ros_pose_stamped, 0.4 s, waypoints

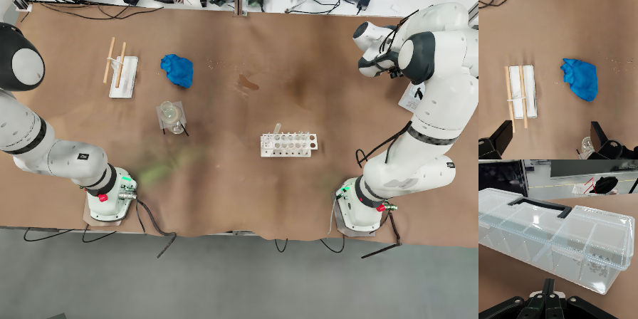R 547 -745 98, -11 -81 -58, -99 13 1, 0. L 581 422 443, 3 -2 -100, -5 -100 2, 88. Camera -227 -6 1080, 32 0 -95, 4 -100 2
right_pose: {position: {x: 0.5472, y: -0.7450, z: 0.0977}, orientation: {x: 0.588, y: -0.666, z: 0.298, w: 0.350}}
right_gripper: {position: 0.0000}
left_pose: {position: {x: 0.5811, y: 0.4217, z: 0.4427}, orientation: {x: 1.000, y: -0.024, z: 0.015, w: 0.010}}
left_gripper: {position: 0.0880}

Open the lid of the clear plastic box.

right_pose: {position: {x: 0.5468, y: -0.7481, z: 0.0918}, orientation: {x: 0.583, y: -0.668, z: 0.301, w: 0.351}}
